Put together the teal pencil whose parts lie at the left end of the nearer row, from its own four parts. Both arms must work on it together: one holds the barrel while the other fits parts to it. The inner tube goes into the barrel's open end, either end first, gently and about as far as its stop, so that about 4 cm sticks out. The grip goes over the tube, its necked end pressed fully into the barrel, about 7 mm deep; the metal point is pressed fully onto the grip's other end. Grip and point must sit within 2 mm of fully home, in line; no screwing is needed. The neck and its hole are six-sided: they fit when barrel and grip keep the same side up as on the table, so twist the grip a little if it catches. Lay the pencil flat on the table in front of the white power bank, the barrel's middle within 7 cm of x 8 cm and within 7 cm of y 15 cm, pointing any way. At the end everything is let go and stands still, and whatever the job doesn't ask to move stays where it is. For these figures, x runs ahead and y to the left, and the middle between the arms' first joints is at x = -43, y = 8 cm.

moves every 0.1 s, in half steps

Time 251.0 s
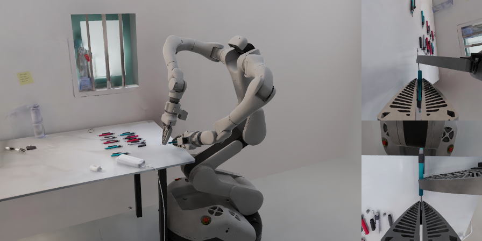C521 R479698677477597489541499409002e488579763 L492697683440539570488409540009e582591599

R504496506
R502496505
R502496505
R504496506
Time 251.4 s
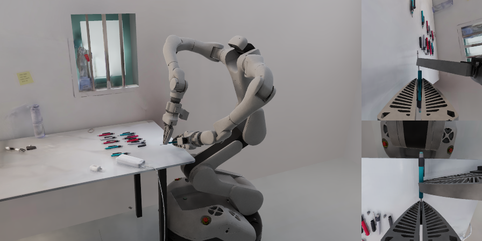C521 R481698678476597489541499409002e488578763 L492697683440539570488409540009e582591599

R504496506
R499496504
R497496503
R496496501
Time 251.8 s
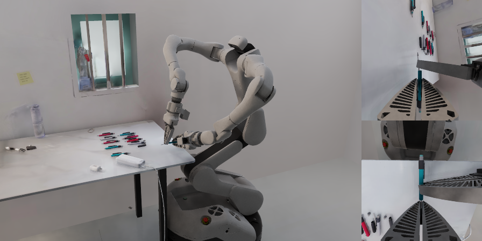C521 R482698678476596489541499409002e488578764 L492697683440539570488409540009e582591599

R496496501
R496496501
R496496501
R496498501
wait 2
R498500499499500502516
R498500499499500502516
R502500501500500500513
hold
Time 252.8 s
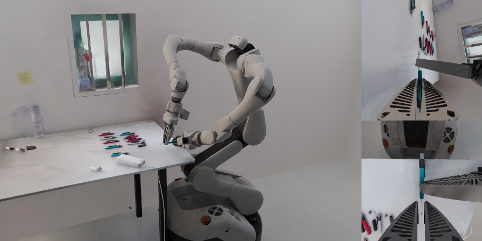C521 R481697678475596489541500409015e488578764 L492697683440539570488409540009e582591599

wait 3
R502498501
R500496500
R496482501498500499535
R492468499498500499535
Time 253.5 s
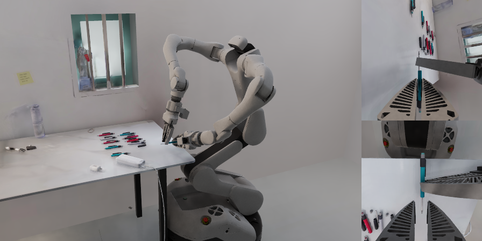C521 R480695679475596488541499409038e488577765 L492697683440539570488409540009e582591599

R483468519500500500520
R473474539
R459488549
R448498543
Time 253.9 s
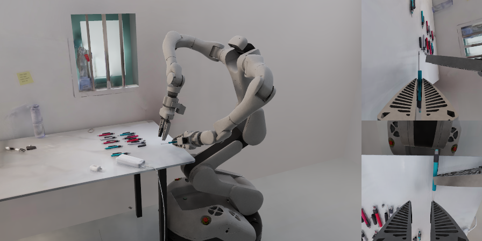C521 R475692686475596489541500409048e487573771 L492697683440539570488409540009e582591599

R439510527499500497500
R429516513
R444518508501500496500
R449522507e496534501
